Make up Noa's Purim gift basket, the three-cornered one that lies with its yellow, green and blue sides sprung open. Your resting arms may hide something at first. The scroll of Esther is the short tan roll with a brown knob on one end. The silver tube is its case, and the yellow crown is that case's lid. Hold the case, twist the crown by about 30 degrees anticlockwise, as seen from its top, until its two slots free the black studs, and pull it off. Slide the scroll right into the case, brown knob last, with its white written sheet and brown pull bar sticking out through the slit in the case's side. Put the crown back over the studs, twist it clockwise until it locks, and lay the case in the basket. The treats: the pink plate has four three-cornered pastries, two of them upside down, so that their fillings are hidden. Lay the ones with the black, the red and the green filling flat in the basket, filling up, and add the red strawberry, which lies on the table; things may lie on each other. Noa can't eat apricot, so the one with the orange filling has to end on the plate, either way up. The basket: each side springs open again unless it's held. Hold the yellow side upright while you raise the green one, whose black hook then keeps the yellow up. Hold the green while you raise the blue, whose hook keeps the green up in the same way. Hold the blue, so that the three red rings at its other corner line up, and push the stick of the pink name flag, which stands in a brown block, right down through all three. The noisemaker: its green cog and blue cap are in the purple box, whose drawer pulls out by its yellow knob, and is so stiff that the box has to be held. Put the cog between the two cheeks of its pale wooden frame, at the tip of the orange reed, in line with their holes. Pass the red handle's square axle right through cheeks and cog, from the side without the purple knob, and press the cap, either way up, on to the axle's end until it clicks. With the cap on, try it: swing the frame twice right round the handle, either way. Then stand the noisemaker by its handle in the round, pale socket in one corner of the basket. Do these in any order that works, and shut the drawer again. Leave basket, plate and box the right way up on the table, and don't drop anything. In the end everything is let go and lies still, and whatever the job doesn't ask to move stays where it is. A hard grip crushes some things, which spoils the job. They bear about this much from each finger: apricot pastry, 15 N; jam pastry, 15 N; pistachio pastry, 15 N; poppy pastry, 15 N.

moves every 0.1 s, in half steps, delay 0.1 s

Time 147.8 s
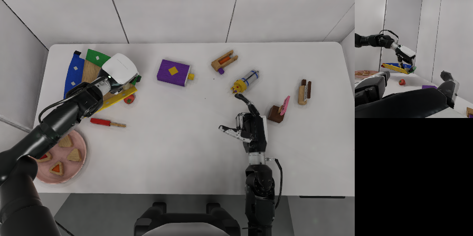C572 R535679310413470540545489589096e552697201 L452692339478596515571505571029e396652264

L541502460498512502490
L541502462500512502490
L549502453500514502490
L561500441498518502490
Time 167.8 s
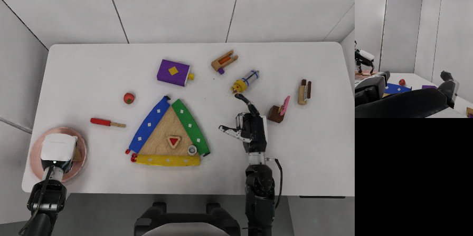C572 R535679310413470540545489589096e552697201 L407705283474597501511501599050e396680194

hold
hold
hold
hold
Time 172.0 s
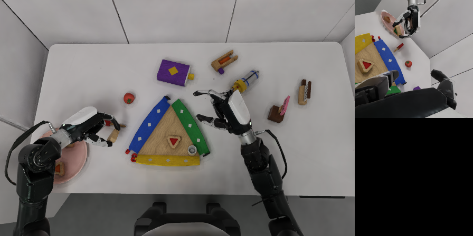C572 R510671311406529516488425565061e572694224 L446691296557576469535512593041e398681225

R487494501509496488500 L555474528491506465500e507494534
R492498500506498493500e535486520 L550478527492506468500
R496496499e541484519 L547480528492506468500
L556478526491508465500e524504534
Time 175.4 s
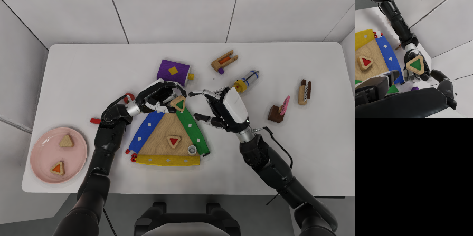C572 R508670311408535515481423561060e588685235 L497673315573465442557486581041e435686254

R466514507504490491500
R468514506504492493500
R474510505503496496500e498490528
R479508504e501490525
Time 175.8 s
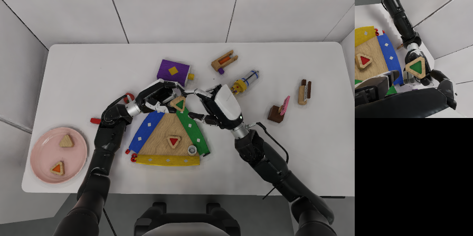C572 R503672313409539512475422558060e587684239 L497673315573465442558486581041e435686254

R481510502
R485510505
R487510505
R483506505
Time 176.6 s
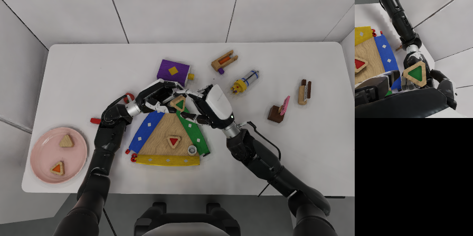C572 R498674314409539512474423558056e585683243 L497673315573465442557486581041e435686254

R500502500500500500492
R498500500500500500492
R500500500500500500492
R500502500500500500492
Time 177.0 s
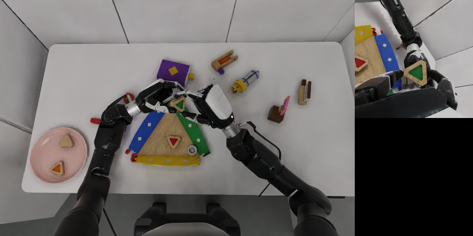C572 R498674314409540512474423558043e585683244 L497673315573465442558486581041e435686254

R500502500500500500492
R500500500500500500492
R500500500500500500495
R500500500500500500506
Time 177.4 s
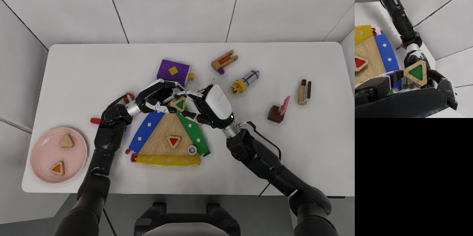C572 R498674314409540512474423558041e585683244 L497673315573465442557486581041e435686254

hold
hold
hold
hold
L500502500500500500527
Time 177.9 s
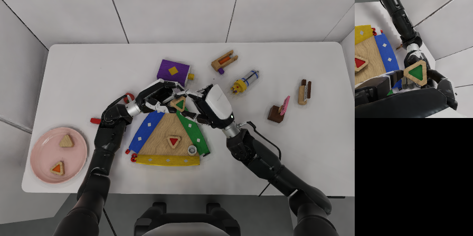C572 R498675314409540512474423558041e585683244 L497673315573465442557486581041e435686254

L500502500500500500527
L500500500500500500513
L500500500500500500505
hold
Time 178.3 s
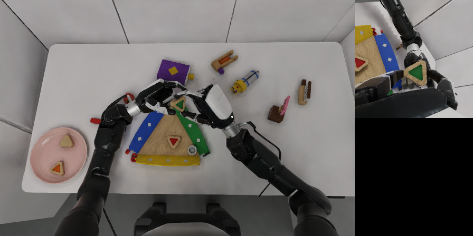C572 R498675314409540512474423558041e585683244 L497673315573465442557486581056e435686254

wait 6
L464506517
L425512535
R493512484493492486500 L413492525500498500500
R484526468485486474500 L422468502500500500500
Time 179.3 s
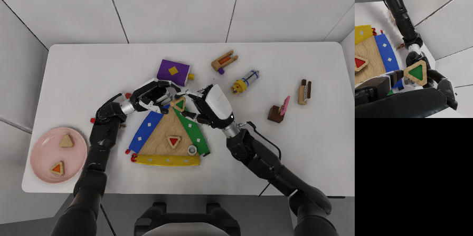C572 R498675313409541511472424559041e586682244 L489674318573465441558486580056e432683256

R482528461484484468500 L437456479
R482528461484484468500e526472524 L445460472502504502500e429490477
R482526461484484468500 L450468473e431488477
R482528461486482468500 L458478475499504506500
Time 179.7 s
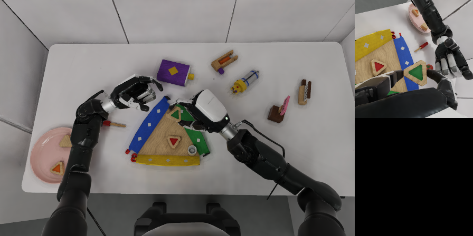C572 R494682307420560497452439563041e590678247 L477665316571464439559484579056e421681255

R480526461486482470500 L468482479
R481528463484484468500 L475482482
R479526465484484468500 L486490489e469488491
R475524462484482470500 L493498496e474486497
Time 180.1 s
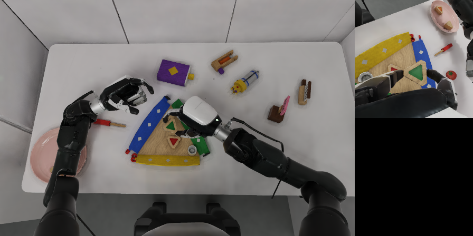C572 R491689300436575481434459563041e591674253 L471661312570465438561485578056e414680252

R477522464486484470500e471494533 L498508498
R477522464486484470500e463500529 L500504498
R478520471487486475500
R481520482490490478500
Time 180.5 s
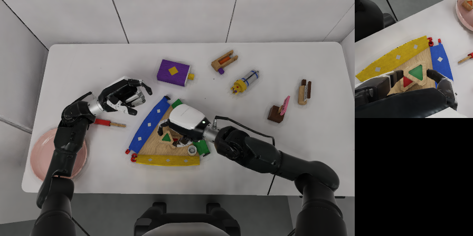C572 R488695292456583466421483559041e586672259 L471661312571465439561487578056e411678251

R484522487492492482500
R484526487493494486500e467516501 Le487488503
R490534488494494489500e472526488 Le485488503
R494538482491494492500 L500506498
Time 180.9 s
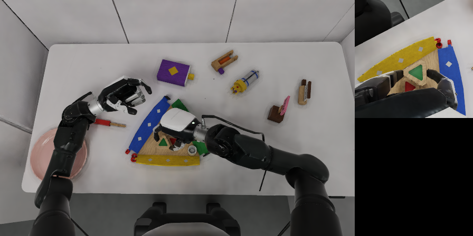C572 R485700290469586460416495555041e581672263 L471661312571464439561486578056e410678251

R499536487493496492500
R500528492497498495500
R497516493e487520483
R499508496e489518483
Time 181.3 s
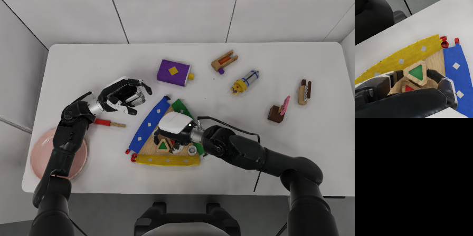C572 R485705288473586457415500553041e578674262 L471661312571465439561486578056e409677252

R497502495
hold
hold
hold
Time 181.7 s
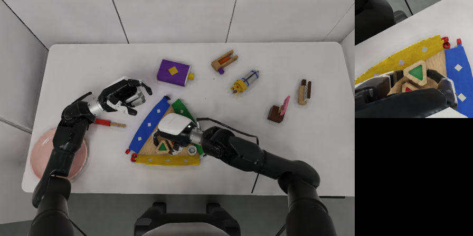C572 R484706287473586456415500553041e577676260 L471661311571465439561486578056e409677252

R500512502498502500500
R500520502496502501500
R498522502496504501500
R497518504e483526472
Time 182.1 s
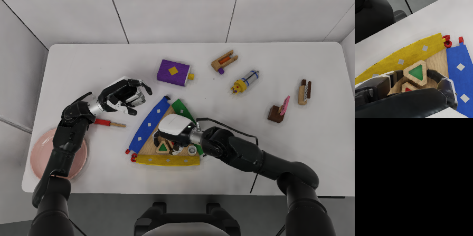C572 R485708288473585455416502554041e577677259 L471661311571465439561486578056e409677252

R498514502e482528470
R496514497
R500516500
R500516502500500502500
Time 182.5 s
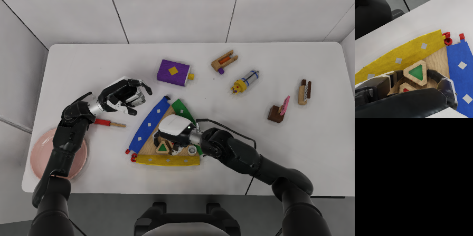C572 R484711288472585455416501554041e574681255 L471661311571465439561486578056e409677252

R500510502e488518479
R500504500500500502521e488516481
R498500498498502502521
R500500500500502500510
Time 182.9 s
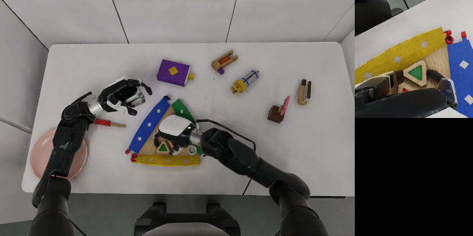C572 R484713288472585455416500554046e573683253 L471661311571465439561486578057e409677252

hold
hold
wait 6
R502464500 L480512496503496515495
R504426503 L461528492506490530495
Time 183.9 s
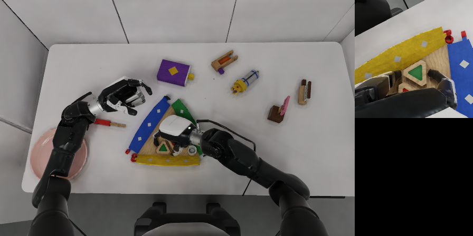C572 R484712288472585455416501555050e573683253 L471662311571466439561487578057e408676251

R499426506 L441530490509486537500
R500446510e479506502 L433530488509484537500
R501476504e475518484 L434528484509486537500
R496490499 L436528484507486536500
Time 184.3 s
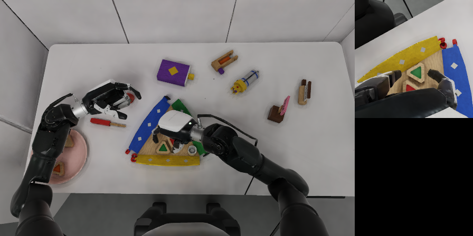C572 R485701289472585456416501555050e572682255 L461667310582488444556495583057e397672246

R496496499 L436528484507486536500
L438528483507486536500
Re479516481 L439528481507486536500
Re476518479 L439530481507486534500
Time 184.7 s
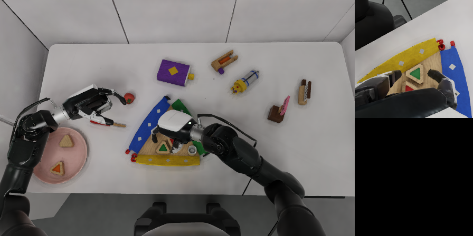C572 R484701289472585456416501555050e569683253 L450672308587513452548502588057e387665238

L438530483507488534500
L438530483507488536500
R504502501 L438528483507486536500
Re482510486 L439528481507486536500
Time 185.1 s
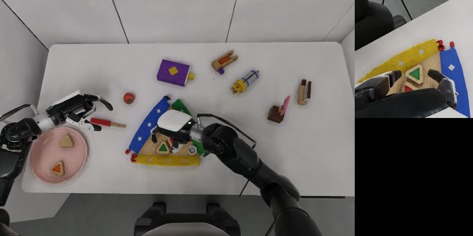C572 R484700289471585455416500555050e567685251 L439678305585536462539507592057e380659231

Re482512486 L439530479507486536500
L439530481507486536500
L441530481507486534500
L441530479505486534500
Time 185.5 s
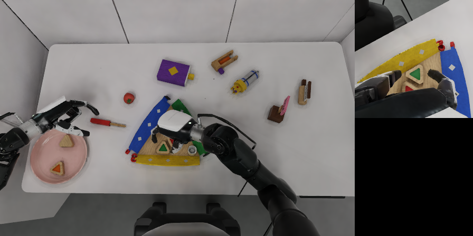C572 R484700288471584455416500555050e565686250 L427683303576559473528508596057e374652223

L441530479505486536500
L441530479507486536500
L441530479507486534500
L441532477505486534500
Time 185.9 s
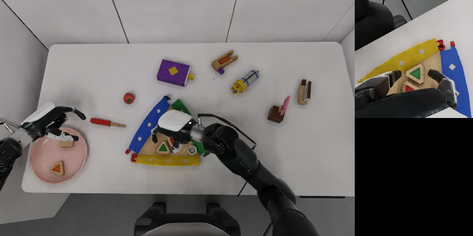C572 R484700288471585455416500555050e565687249 L416688301561577484516507598057e371646216

L444534476503486533495
Re491506494 L448534477504488531495
Re491506494 L454530478504488529500
L457528481502488527500e494482482
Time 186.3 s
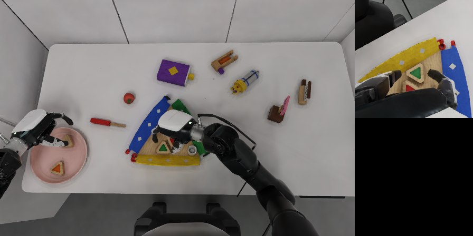C572 R484700289471585455416500554050e565687249 L405693298543590494506504600054e369643210

L470532479500492520500e499492487
L479538481499494514500
L482542486500494510500
L482544490500494508500
